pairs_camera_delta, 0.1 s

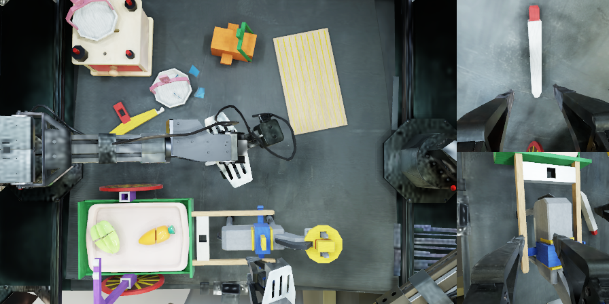R 45 231 670, -47 -28 84, 1 -95 -31, 31. L -10 2 782, -1 4 100, 40 92 -3, 44. Camera 852, -1 -3 -100

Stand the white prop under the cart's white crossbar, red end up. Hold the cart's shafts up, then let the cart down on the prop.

R: position x=-4 y=+20 z=-1 rotation rx=+0.0 ry=-0.4 rz=-2.0 grip=-1 | L: position x=+1 y=+1 z=-3 rotation rx=+0.0 ry=+0.6 rz=+0.0 grip=-1
